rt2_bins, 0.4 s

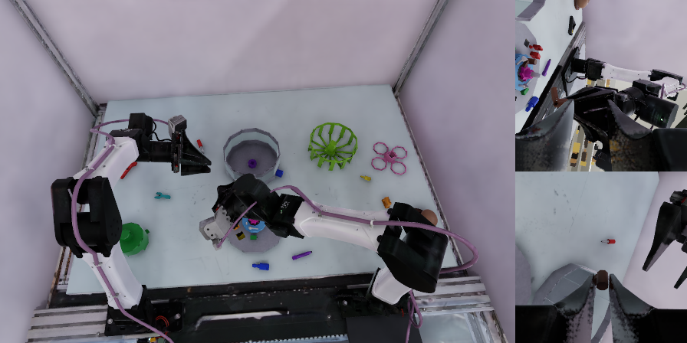R 284 87 159, 40 75 -53, 44 35 83, 10. L 354 124 194, 2 -98 -21, 3 -21 98, 29. Camera -91 5 923, 49 -2 -87, -7 -100 -1

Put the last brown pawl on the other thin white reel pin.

0 122 118 121 99 172 103 255 128 128 128 128 128 128 164
